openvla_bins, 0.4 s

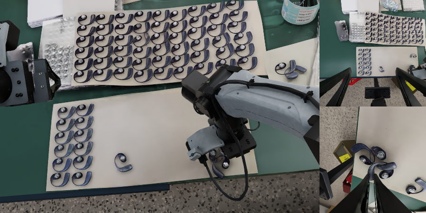R 175 99 693, 28 54 79, -31 -73 61, 14. L -236 -39 536, 17 -8 98, 98 -12 -18, 98. Camera 732, -20 -39 -90

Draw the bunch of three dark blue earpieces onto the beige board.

115 123 134 147 132 114 25 128 128 128 128 128 128 255
